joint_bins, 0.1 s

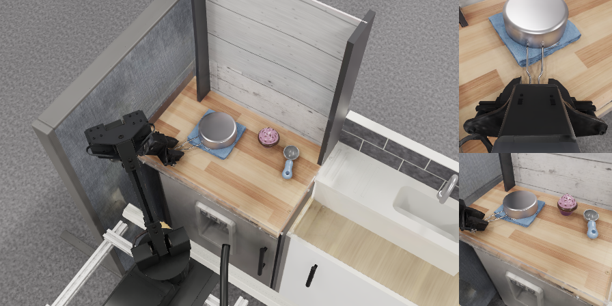R joints 58 20 42 -68 54 142, 237 152 18, 65 -38 -65, -49 -87 2, 32. Camera -249 -329 1107, 43 29 -86, 55 -84 -1

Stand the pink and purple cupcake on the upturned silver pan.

128 128 128 128 127 129 147
